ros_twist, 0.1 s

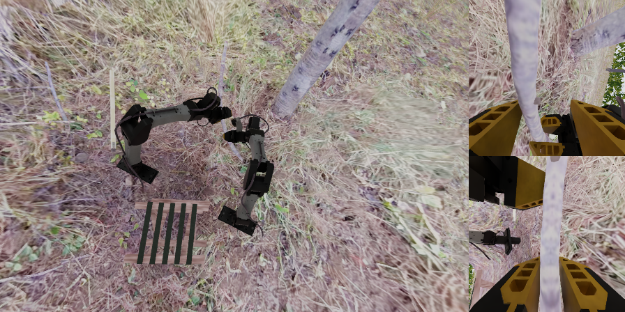R 380 -36 188, -11 79 -61, 62 -42 -66, 21. L 459 18 227, 52 -52 -68, 34 -61 72, 66. Camera -3 -129 1100, 31 0 -95, 44 -89 14

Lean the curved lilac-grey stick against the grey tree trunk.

right_twist: {linear: {x: 0.006, y: 0.003, z: -0.001}, angular: {x: 0.00, y: 0.00, z: 0.00}}
right_gripper: {position: 0.000}
left_twist: {linear: {x: -0.007, y: -0.002, z: 0.000}, angular: {x: 0.00, y: 0.00, z: 0.00}}
left_gripper: {position: 0.066}
